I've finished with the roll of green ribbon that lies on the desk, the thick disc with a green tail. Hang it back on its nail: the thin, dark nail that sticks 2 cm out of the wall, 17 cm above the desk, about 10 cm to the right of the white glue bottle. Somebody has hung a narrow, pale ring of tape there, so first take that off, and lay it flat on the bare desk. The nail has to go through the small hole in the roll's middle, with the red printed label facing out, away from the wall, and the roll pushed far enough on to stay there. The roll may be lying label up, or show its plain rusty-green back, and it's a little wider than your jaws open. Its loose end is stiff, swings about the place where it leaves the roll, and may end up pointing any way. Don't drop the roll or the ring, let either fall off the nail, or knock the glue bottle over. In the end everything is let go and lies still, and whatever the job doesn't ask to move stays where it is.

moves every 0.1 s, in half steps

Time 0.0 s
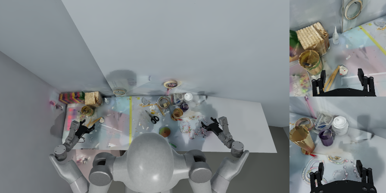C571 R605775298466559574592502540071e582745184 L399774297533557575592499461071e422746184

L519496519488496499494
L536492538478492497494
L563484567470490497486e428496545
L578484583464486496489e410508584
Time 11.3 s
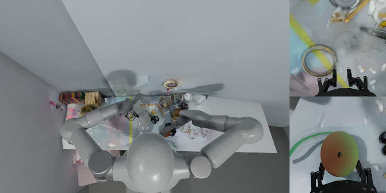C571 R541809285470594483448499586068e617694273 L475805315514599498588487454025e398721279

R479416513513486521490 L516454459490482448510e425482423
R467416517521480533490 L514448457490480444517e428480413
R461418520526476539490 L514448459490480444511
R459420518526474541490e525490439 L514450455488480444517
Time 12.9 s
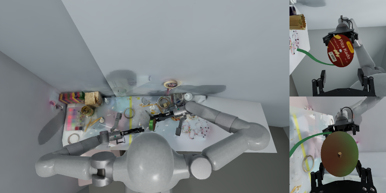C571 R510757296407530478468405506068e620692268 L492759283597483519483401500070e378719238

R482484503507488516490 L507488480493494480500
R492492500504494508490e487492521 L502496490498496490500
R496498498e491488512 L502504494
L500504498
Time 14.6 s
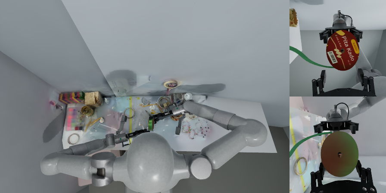C571 R508755297406525475474403501068e618691272 L501756280595477521475403504070e381725239

L528486505
L521490511
L515490517
L509492520
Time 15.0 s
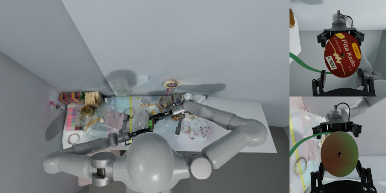C571 R508755297406525475474403501068e618691272 L505755282595476521475403504070e382728240

L507494520
L505496514
L500498508
L498498504
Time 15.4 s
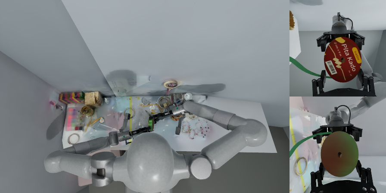C571 R508755297406525475474403501068e618691272 L506755283595476521475403504070e383729241

L498498504
L500496504
L500496504
hold
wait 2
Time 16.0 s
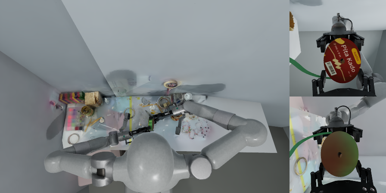C571 R508755297406525475474403501068e618691272 L506754284595476521475403503070e383729241

L500498500498500500460
L500500500498500500460
L500500500500500500460
L500500500500500500460
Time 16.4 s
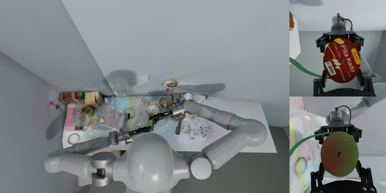C571 R508755297406525475474403501068e618691272 L506754284595476522475403504065e383729241

L500500500500500500460
hold
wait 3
R500500500500500500514
hold
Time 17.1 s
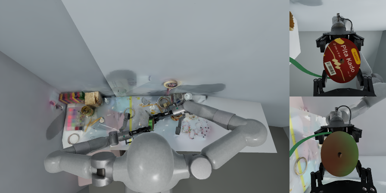C571 R508755297406525475474403501069e618691272 L506754284595476522475403504065e383729241

hold
hold
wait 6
R514498505
R527494511
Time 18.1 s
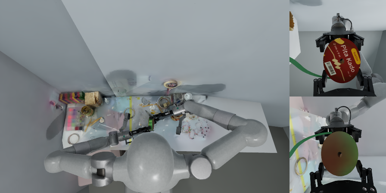C571 R509755297406524474474403501071e619691271 L506754284595476522475403504065e383729241

R551486518 L489506517498488502490
R569482517 L480512535496474502490
R573482523e515484469 L466520552490456504490
R567484523e509482478 L459524564488446505490
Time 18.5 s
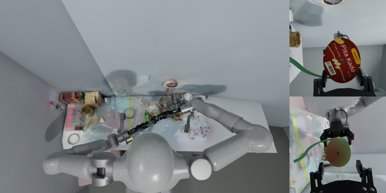C571 R522752300406524474475403502071e622690265 L500757294587479545476403501064e382729238

R549488518 L455526568488442507490
R533490515 L455526568488442505490
R516496505 L455524568488442503490e522546465
R506498504 L457526568488442505490e534560460
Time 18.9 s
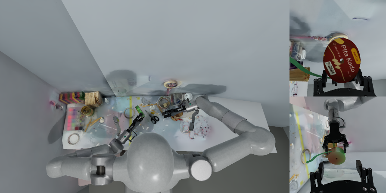C571 R527750302406525475474403501071e623688263 L490762309561487578481402498064e386735233

Re494488508 L455526568488440503490
Re494488508 L455526568488440503490
L455526570488440505490
L455524572488440503490e593588470
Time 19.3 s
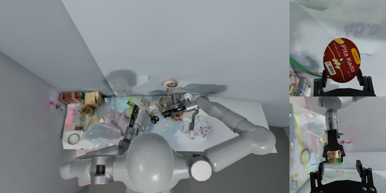C571 R527750302406525475474403501071e622687264 L480767324522495598486401498064e398750230

L457524572490442502490e611588471
L451528568488440503490
L459524560490446502490
L469512557494456502490e618550501
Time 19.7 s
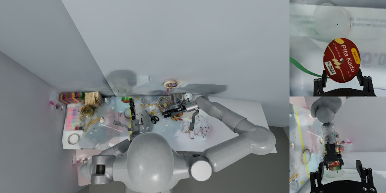C571 R528750302406525475474403501071e622687264 L471771338482502598490401500064e419764229

L478510541496468502490e601536482
L479520523494476500490
L490512508496490500490
L498502502e516502493
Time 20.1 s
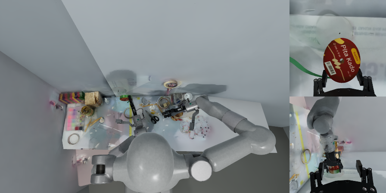C571 R528750302406525475474403501071e622687264 L468773342470504595491400501064e432768228

Le508502492
L500504498
hold
hold
hold
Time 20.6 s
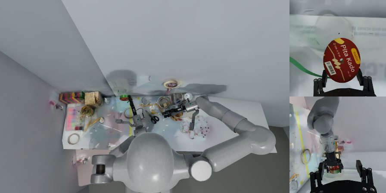C571 R528750302406525475474403501071e622687264 L467773342469504595490400501064e432768227

hold
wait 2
L472502503
L444504506
L428506509e492494456
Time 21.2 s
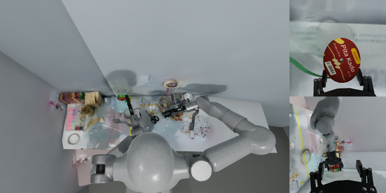C571 R528750302406525475474403501071e622687264 L461773344470504595490400501064e429767225

L431504513502498500490e504496454
L451510516
L475502523
L493498516
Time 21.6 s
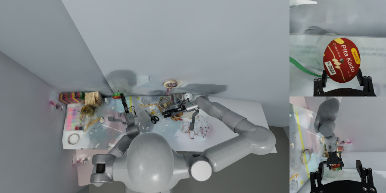C571 R528750302406525475474403501071e622687264 L453775347469504595490400501064e430767220

L498496508e516504495
Le516502493
hold
hold
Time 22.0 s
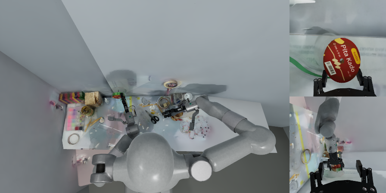C571 R528750302406525475474403501071e622687264 L453774348469503595490401500064e432767220

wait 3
L498500504
L498500506
L498498510
L498498510e524504495
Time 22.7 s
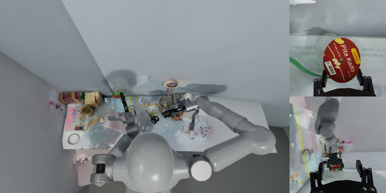C571 R528750302406525475474403501071e622687264 L453774349469503595490400500064e432767220

L498498510e528504493
L496504506
L498502508
L500498508
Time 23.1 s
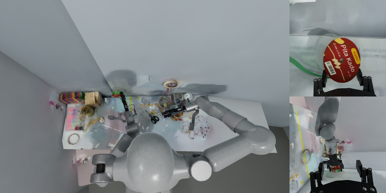C571 R528750302406525475474403501071e622687264 L453775350469504595490401501064e435768220

L500496510
L500496510e516502503
L501496512e516502503
L498500508
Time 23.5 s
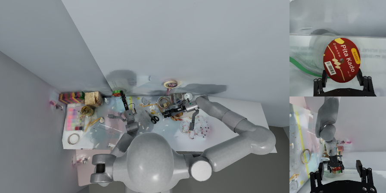C571 R528750302406525475474403501071e622687264 L453775352469504595490401501064e437768221

L498500508
L500496510
L501496512
L501496512
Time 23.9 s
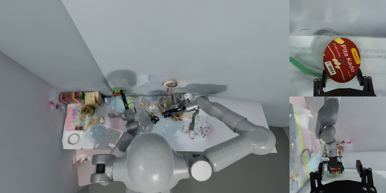C571 R528750302406525475474403501071e622687264 L453775354469504595490400501064e437768222

L498496510
L500498510
L500498510
L500498510
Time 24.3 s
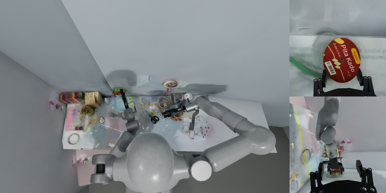C571 R528750302406525475474403501071e622687264 L453775355469504595490400501064e438769223

L500498508
L500498506
L500496504
hold
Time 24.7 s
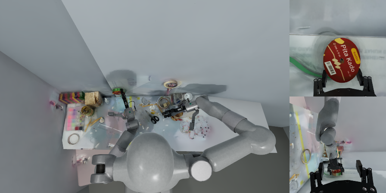C571 R528750302406525475474403501071e622687264 L453775356469504595490400501064e438769224

hold
hold
hold
hold
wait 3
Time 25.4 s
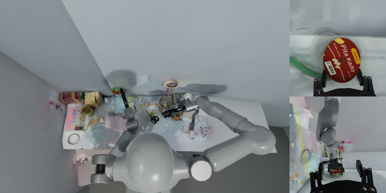C571 R528750302406525475474403501071e622687264 L453774356469504595490401500064e438769224

L500502500498500500514
L500506500498500500508
L500502500500500502507
hold
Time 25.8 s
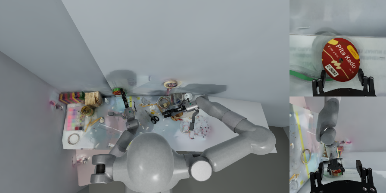C571 R528750302406525475474403501071e622687264 L453775356469504595490401501070e438769224

hold
hold
L510502492
L517500485
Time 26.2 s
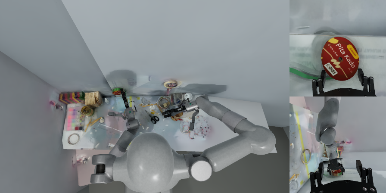C571 R528750302406525475474403501071e622687264 L454775355469504595491400501070e438769224

L522502465
L522502449
L527504441
L531504443
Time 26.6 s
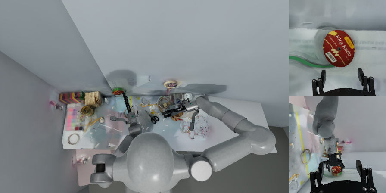C571 R528750302406525475474403501071e622687264 L458774346469503595491400500070e439768218

L528504457e524494461
L521504469e523494469
L507506484
L502504494
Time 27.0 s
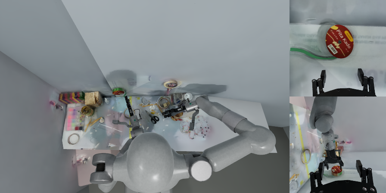C571 R528750302406525475474403501071e622687264 L462774341469504595491400501070e442767213

hold
hold
hold
hold
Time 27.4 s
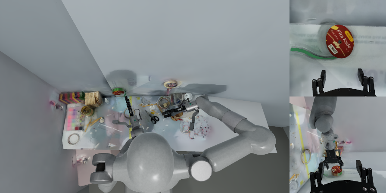C571 R528750302406525475474403501071e622687264 L462774341469504595491400501070e442767213

hold
hold
hold
hold
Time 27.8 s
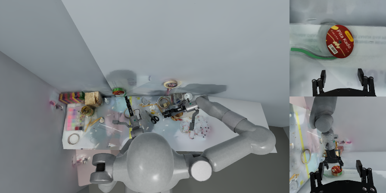C571 R528750302406525475474403501071e622687264 L462774341469504595491400501070e442767212

hold
hold
hold
hold
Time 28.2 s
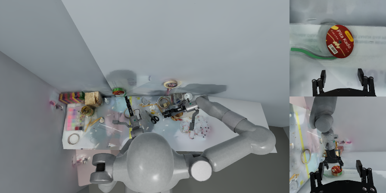C571 R528750302406525475474403501071e622687264 L462774341469504595491400501070e442767212

done
